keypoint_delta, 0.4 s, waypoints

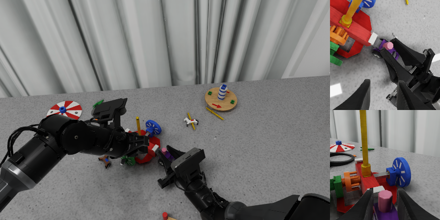R 3 595 361, -59 9 80, 80 -1 59, 24. L -69 502 315, 47 82 34, 88 -44 -16, 26. Camera 654, 0 75 66, 100 0 0

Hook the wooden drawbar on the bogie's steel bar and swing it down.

R511470484496502495503502501 L500500500496502501504498500
